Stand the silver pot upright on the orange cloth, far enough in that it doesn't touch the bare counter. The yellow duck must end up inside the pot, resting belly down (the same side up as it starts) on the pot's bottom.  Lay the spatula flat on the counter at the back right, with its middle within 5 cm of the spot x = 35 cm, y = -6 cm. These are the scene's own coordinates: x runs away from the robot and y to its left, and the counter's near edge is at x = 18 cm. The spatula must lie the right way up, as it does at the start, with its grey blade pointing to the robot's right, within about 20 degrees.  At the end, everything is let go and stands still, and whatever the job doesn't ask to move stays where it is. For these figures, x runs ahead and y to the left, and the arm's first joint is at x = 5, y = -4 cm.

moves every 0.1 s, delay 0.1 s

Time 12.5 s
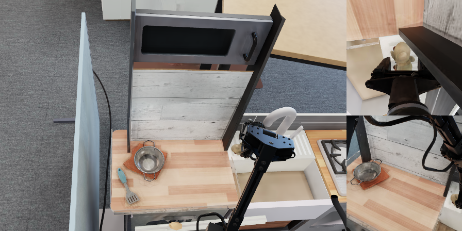C552 R592725396517595525494476597056

R500506501
R499506499
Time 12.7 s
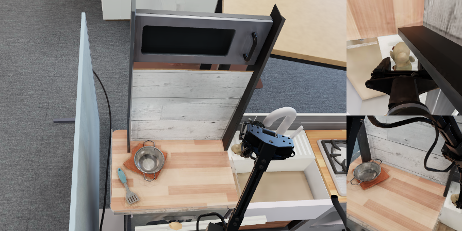C552 R593726396517596523494477597056

R499505500
R499506499
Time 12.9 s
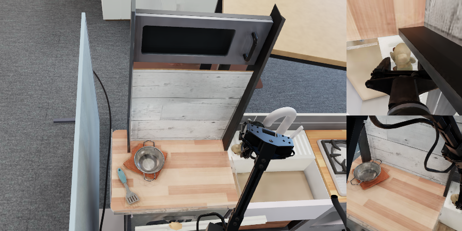C552 R593726396517596523494477597056

R499508499
R499507499499500501460
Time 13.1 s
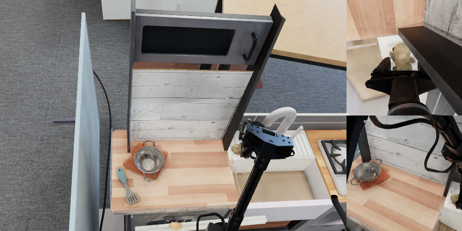C552 R593726396517596524494477597056

R500500500500500500460
R500500500500500500472
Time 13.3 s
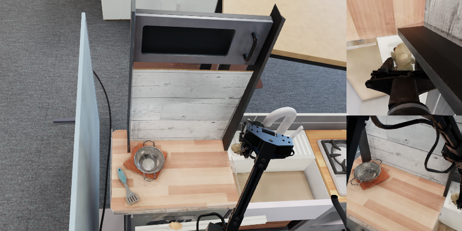C552 R593727396517596523494478597025

R500500500500500500491
R500500500500500500493
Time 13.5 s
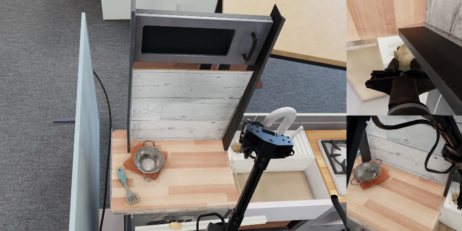C552 R593727396517596523494478597023

R500500500500500500493
R500490494501500500493
R500480487
R500476473503499501490
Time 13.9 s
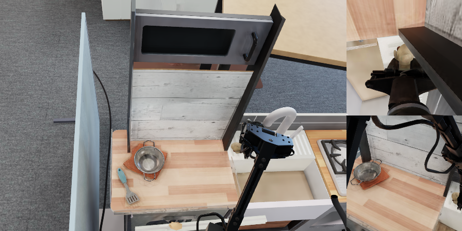C552 R592725395517596524493477597023

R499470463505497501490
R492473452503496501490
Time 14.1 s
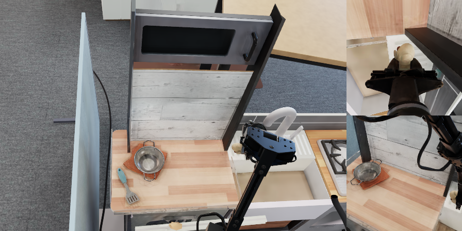C552 R592719388516595527489475596023

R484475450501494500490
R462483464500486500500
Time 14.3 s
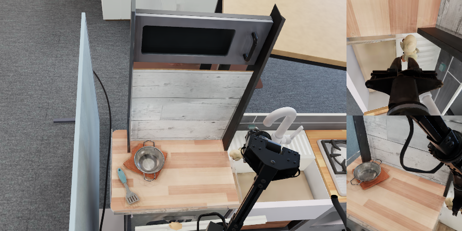C552 R589714379515595528484474595013

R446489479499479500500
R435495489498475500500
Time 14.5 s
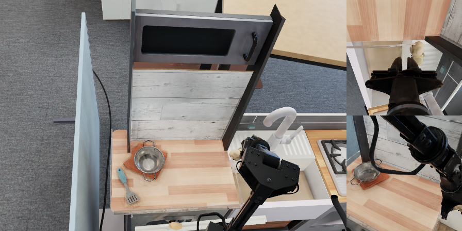C552 R580712375512595530473474593013

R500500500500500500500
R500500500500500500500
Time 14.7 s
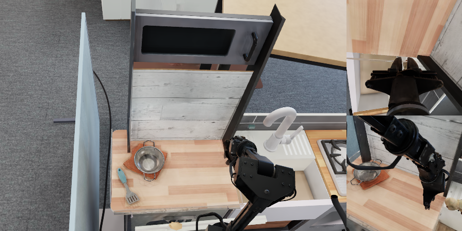C552 R573711375509594532463473589013

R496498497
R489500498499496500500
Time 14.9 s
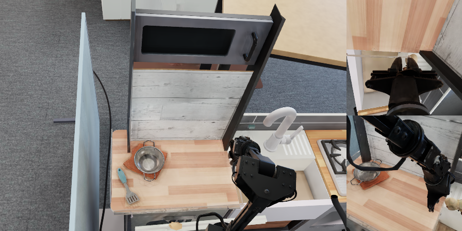C552 R574711375509594532464473589013

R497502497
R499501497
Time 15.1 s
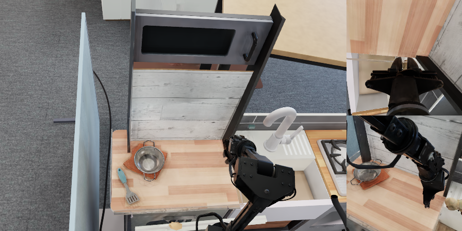C552 R573711375509594532464473589013

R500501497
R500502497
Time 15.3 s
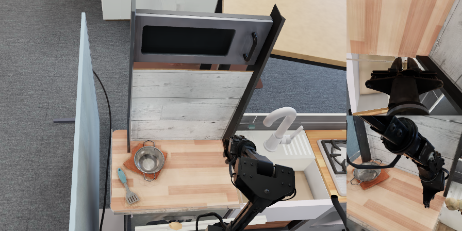C552 R573711375509594532464473589013

R488502494497493501500
R477501492495486501500
R461501489492476502505
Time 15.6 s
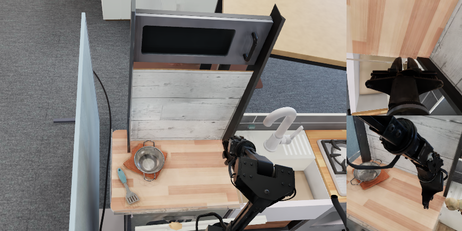C552 R570711373507595529457476587013

R451501488491470502505
R448501488490467502506
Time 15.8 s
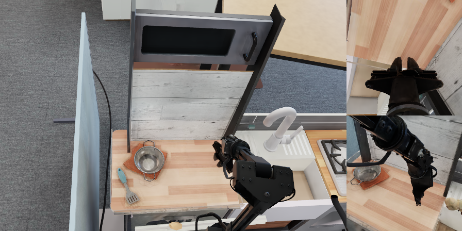C552 R561711371500597524440481578017

R449501487490466503500
R451501489490467503500
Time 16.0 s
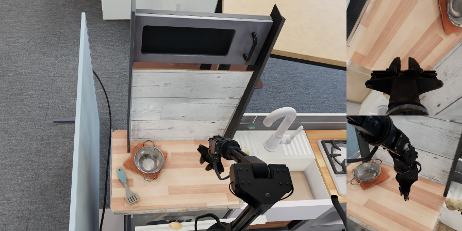C552 R551712367494599514423486562019

R452501490490467502500
R446500490495469499500
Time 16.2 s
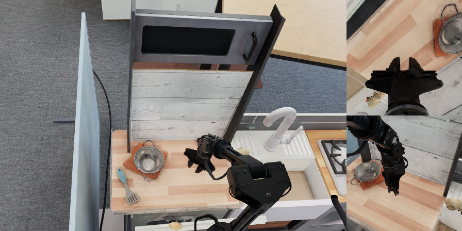C552 R542712365491599507411489544020

R440502487499472497500
R436502485500469495506
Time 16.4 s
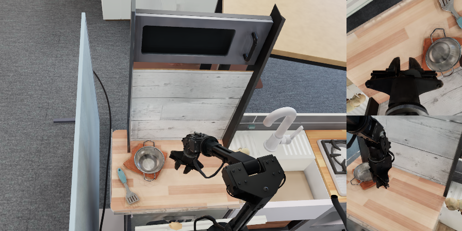C552 R530712363491600504404490526020

R437503485500466494506
R439504486500465494505
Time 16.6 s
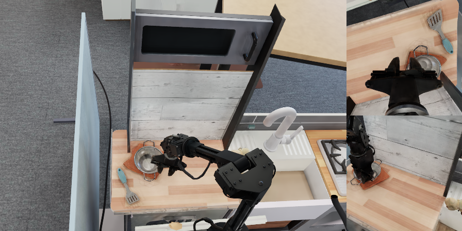C552 R519712360495600502400495503025

R440505485500464494500
R450511487500469494500
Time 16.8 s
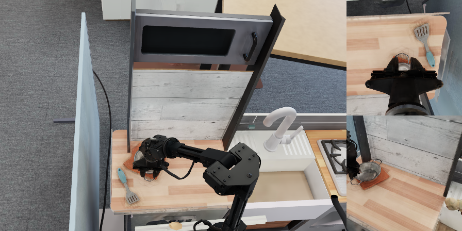C552 R507713357499600501402499481026

R460517490500474495500
R477520494500486497500
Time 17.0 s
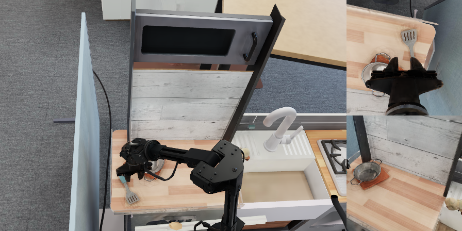C552 R499716355502600502407503463026

R489521497500495499500
R496513499
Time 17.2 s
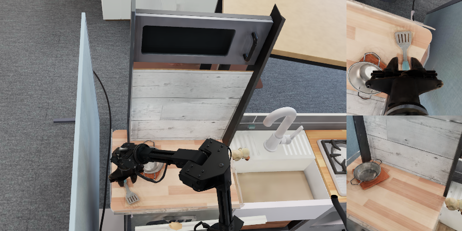C552 R498720353504600501409504459026

R497504501
R496499501
